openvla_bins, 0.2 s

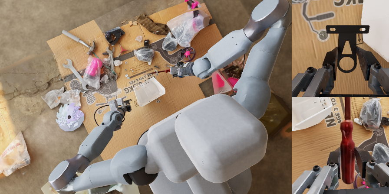R 165 -167 1245, -38 -10 92, -15 -97 -17, 24. L -121 59 1332, 18 -20 96, 93 -27 -23, 30. Camera 1444, 1 -9 -100

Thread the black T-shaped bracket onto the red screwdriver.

128 128 128 128 128 128 0 129 111 115 129 146 106 39
